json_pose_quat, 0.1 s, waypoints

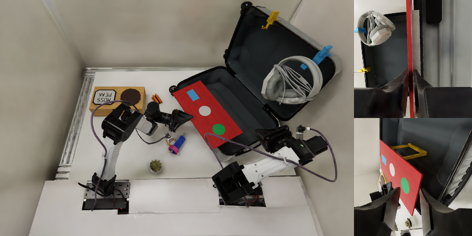R 181 -367 216, 86 12 -50, -41 -41 -81, 33. L 314 -84 129, -29 -96 2, 4 -3 -100, 6. Camera -180 5 950, 52 -2 -86, -2 -100 2
{"right": {"position": [0.181, -0.367, 0.216], "rotation": [0.315, -0.742, 0.443, -0.392], "gripper": 0.033}, "left": {"position": [0.314, -0.084, 0.129], "rotation": [0.089, -0.118, -0.691, 0.708], "gripper": 0.006}}

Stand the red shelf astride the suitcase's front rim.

{"right": {"rotation": [0.312, -0.741, 0.445, -0.393], "gripper": 0.034}, "left": {"position": [0.311, -0.084, 0.131], "rotation": [0.103, -0.104, -0.698, 0.701], "gripper": 0.036}}
